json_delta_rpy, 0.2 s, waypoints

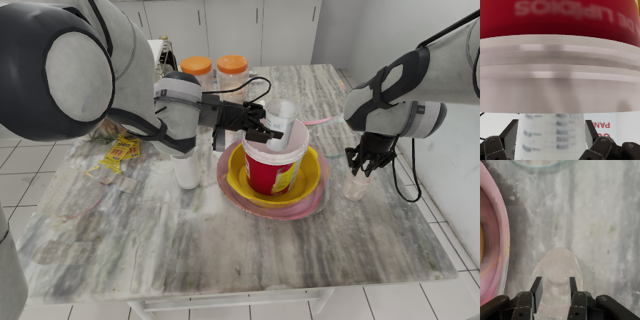R 550 -345 100, 1 2 -100, 0 -100 -2, 35. L 601 -91 233, 8 -95 -30, 100 9 -1, 78. Camera -4 0 717, 70 2 -72, 2 -100 -1

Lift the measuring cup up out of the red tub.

{"right": {"position": {"x": -5.8, "y": -2.1, "z": 0.1}, "rotation": {"roll": -1.0, "pitch": 0.5, "yaw": 0.2}, "grip": 0.16}, "left": {"position": {"x": 0.6, "y": 0.3, "z": -0.6}, "rotation": {"roll": 0.4, "pitch": 0.0, "yaw": -0.3}, "grip": 0.43}}
